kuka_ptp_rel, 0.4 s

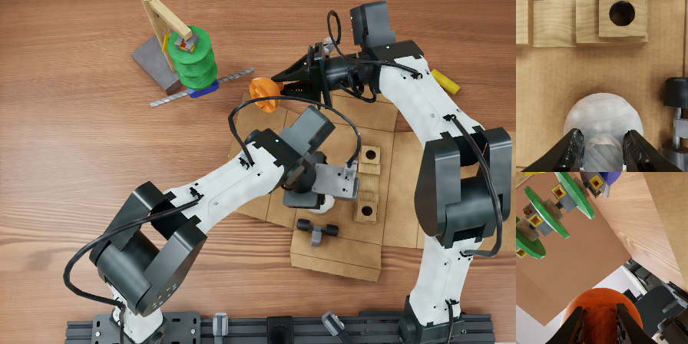R joints 12 122 95 -35 -72 63, 425 -6 181, -4 97 -25, -55 -23 -80, 22. L joints -45 110 74 -36 22 54, 255 -83 60, -5 -44 -89, -98 18 -3, 21. Camera 20 2 890, 32 4 -95, -1 -100 -5

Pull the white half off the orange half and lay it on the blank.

R: GRIP(0.0)
L: PTP_REL {A1 -0.48, A2 1.38, A3 0.03, A4 0.01, A5 0.32, A6 0.32}
L: GRIP(0.0)
